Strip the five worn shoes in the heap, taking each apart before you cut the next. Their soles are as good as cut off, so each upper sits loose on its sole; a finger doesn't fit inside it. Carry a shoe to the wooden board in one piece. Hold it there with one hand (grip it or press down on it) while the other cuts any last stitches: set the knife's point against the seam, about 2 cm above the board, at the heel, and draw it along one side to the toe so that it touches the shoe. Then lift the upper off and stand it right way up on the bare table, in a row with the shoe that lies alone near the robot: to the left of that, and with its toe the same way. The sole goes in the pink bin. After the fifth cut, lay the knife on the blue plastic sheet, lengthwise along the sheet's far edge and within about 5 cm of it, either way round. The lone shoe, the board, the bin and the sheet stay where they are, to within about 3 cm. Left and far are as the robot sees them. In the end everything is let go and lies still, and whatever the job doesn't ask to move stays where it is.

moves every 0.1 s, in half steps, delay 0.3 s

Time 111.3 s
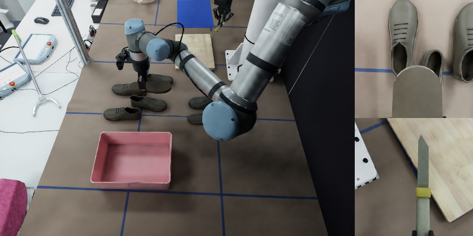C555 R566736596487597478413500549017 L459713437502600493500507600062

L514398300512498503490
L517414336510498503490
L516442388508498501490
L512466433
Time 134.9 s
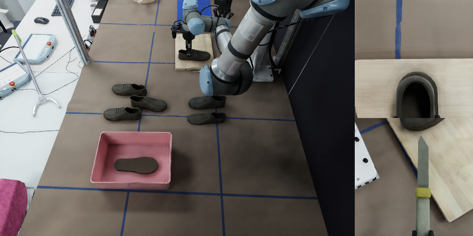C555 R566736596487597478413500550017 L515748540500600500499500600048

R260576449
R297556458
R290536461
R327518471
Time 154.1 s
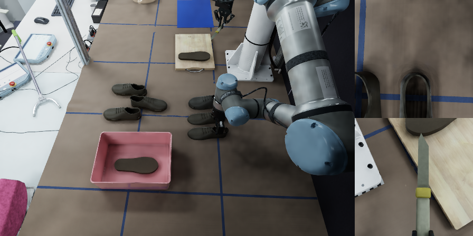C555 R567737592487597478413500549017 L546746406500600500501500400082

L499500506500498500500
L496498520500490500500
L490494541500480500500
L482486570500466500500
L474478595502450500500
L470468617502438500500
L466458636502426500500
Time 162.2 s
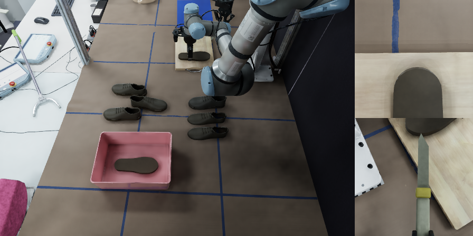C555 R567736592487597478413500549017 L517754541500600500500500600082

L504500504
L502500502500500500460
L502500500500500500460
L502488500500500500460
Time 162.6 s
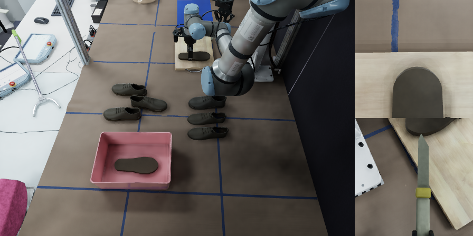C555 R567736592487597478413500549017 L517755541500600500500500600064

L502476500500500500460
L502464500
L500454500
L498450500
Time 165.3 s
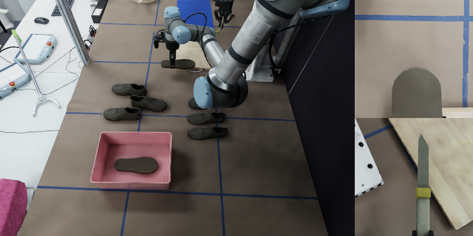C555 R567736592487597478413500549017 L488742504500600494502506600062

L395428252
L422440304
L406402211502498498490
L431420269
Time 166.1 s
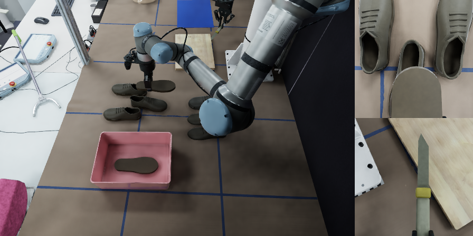C555 R567736592487597478413500549017 L462725448501600493502507600062

L495406284508498501490
L506408297510498503490
L512420326510498503490
L513442374508498501490
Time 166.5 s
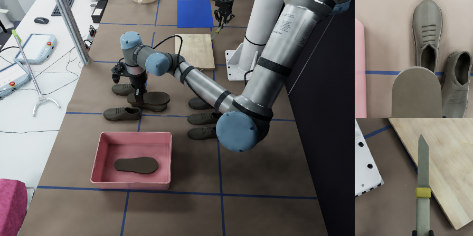C555 R567736592487597478413500549017 L458714420501600496502504600062

L511464423
L506480459
L504490480
L503496490
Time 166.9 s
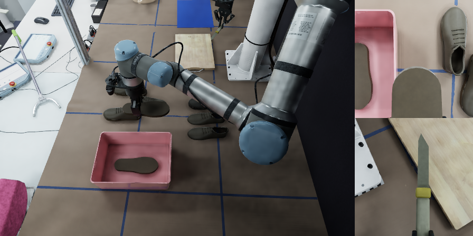C555 R567736592487597478413500549017 L459705401500600500501500600062

L502498496
hold
hold
L500502504
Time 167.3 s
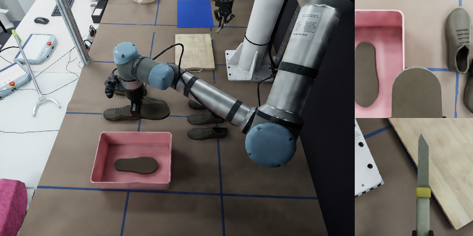C555 R567736592487597478413500549017 L459704398501600501501499600062

L500502504
L500502504
L500502504
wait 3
L491508495
L476532476
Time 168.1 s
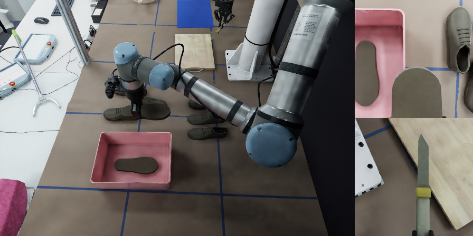C555 R567737592487597478413500549017 L460704398501600500501500600062

L455568446
L436608411
L425642378
L426666352
L435674333
L451668332
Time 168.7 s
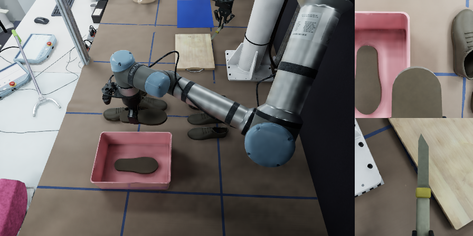C555 R567737592487597478413500549017 L454713392501600500501500600062

L468646344
L483612375
L492572414
L497542446
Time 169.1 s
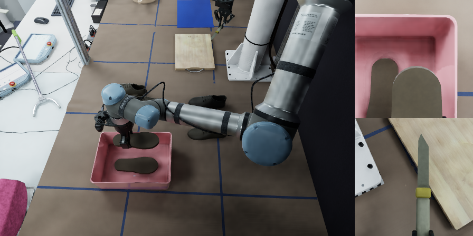C555 R567737592487597478413500549017 L446734373500600500501500600062

L499520470
L501508484
L499504490
L499500492
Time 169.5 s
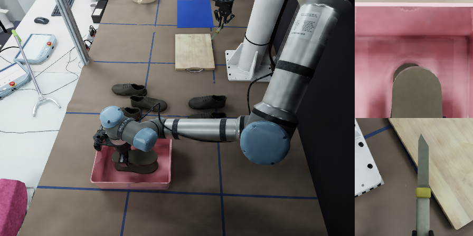C555 R567737592487597478413500549017 L445742364501600500501500600063

L499500494
L500498496
hold
hold
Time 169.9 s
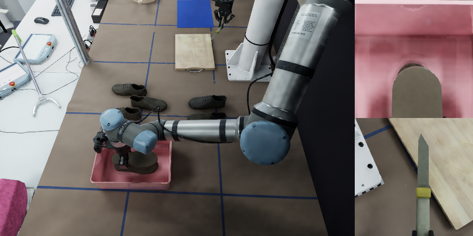C555 R567737592487597478413500549017 L445743363501600500501500600063

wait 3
L500512502
L500524502
L500536502
L502544502
L500546502
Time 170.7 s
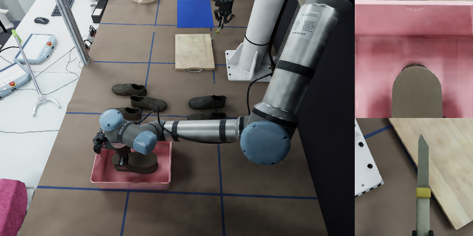C555 R567737592487597478413500549017 L445743362500600501500499600063

L500546502
L500538502
L500534500
L502530500
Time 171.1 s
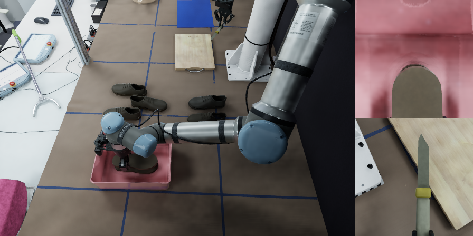C555 R567737592487597478413500549017 L445748362501600501500499600063

L502524500
L502520502
L500514502
L500510502
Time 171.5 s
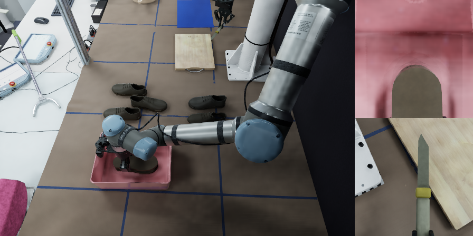C555 R567737592487597478413500549017 L445751362501600501500499600063

L500508502498502500515
L500506500498502500515
L500500500498502500515
L500496500500502500515
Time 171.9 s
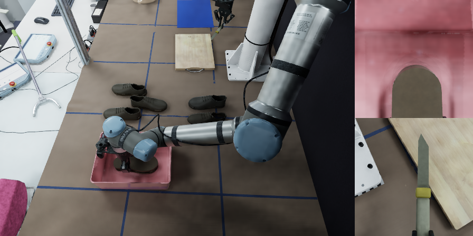C555 R567736592487597478413500549017 L445753362501600501500499600063

L502482500500500500525
L500470502500500500511
L502460500500500500510
L502454498500500500510
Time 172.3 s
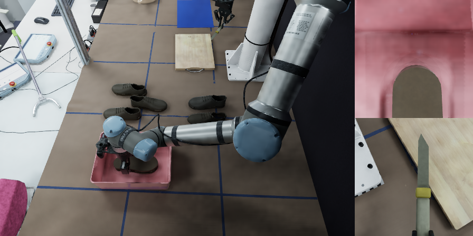C555 R567736592487597478413500549017 L445753362500600500501500600077

L502450498
L502456498
L502468498
L502480496
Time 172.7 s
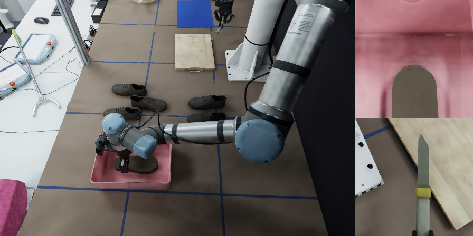C555 R567736592487597478413500549017 L445748363500600500502500600087

L502488496
L502494496
L502496498
L502496498
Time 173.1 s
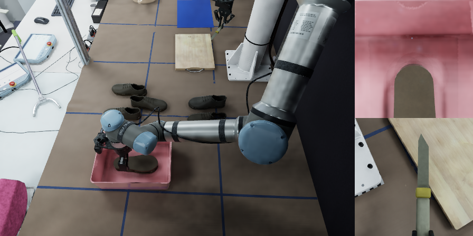C555 R567736592487597478413500549017 L445745363500600500502500600087

hold
hold
hold
hold
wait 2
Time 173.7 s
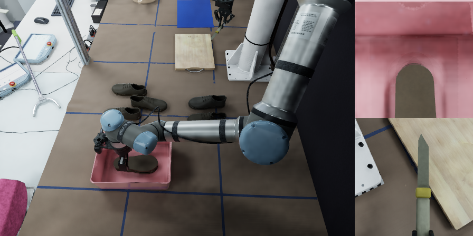C555 R567736592487597478413500549017 L445744362500600500501500600087

L498478524
L502422572500502500500
L513366619500506500500
L522352629500506500500
L521378603
L518418569
L511454537
L506478518
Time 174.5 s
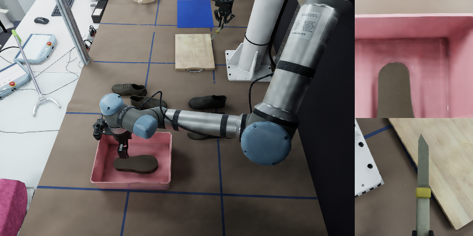C555 R567736592487597478413500549017 L446730375500600500503500600087

L503490508
L500496504
hold
hold
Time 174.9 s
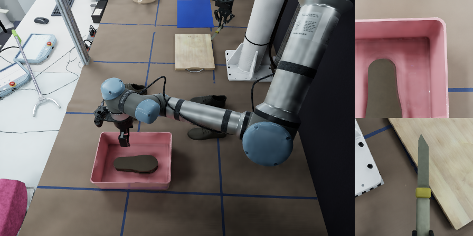C555 R567736592487597478413500549017 L448724380500600500504500600087

L497512538500502500500
L497538641498508500500
L509570774496516500500
L509564758498514500500
L511550708498512500500
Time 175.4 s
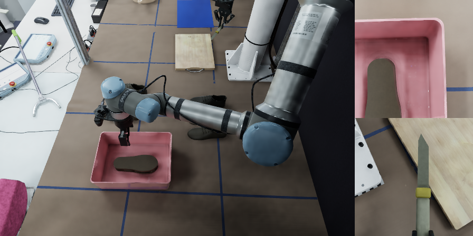C555 R567736592487597478413500549017 L448724382501600500504500600087

L538562768500514500500
L535548706500510500500
L561558772502512500500
L553544710502510502500
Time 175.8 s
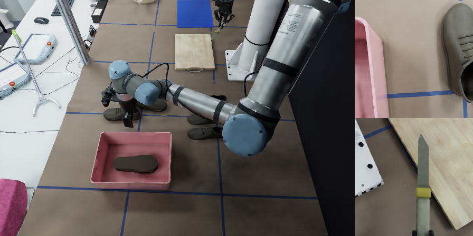C555 R567736592487597478413500549017 L449732411501600499510501599087

L558540698504508502500
L542526637502506502500
L528518590
L517510553
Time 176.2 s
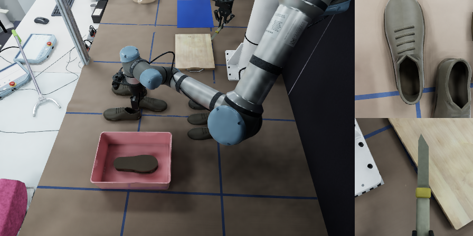C555 R567736592487597478413500549017 L454738439500600499515501599087

L509506529
L505504516
L503502510
L503502506
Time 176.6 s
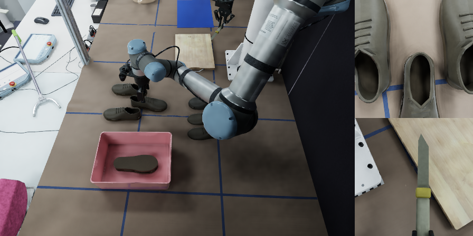C555 R567736592487597478413500549017 L458739449500600500516500599087

hold
hold
hold
hold
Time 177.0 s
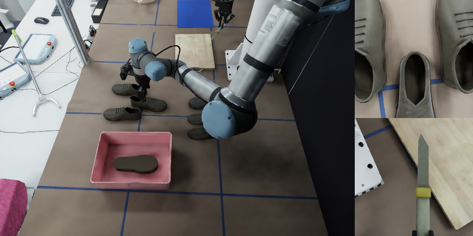C555 R567736592487597478413500549017 L458740451500600500516500599087

hold
L498512498
L498524498
L500536498
L500542498
L500546498
L500548498
